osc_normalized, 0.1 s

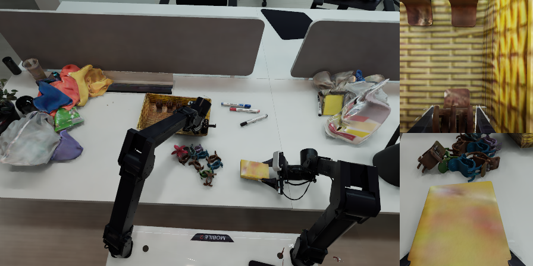R 286 -180 53, 15 92 -37, 99 -17 -2, 60. L 491 78 37, 48 -2 -88, -5 -100 -1, 25. Camera -113 45 896, 56 2 -83, 5 -100 1

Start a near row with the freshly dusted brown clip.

[0.000, 0.000, 0.000, 0.000, 0.000, 0.000, 0.52, 0.000, 0.000, 0.000, 0.000, 0.000, 0.000, 0.08]
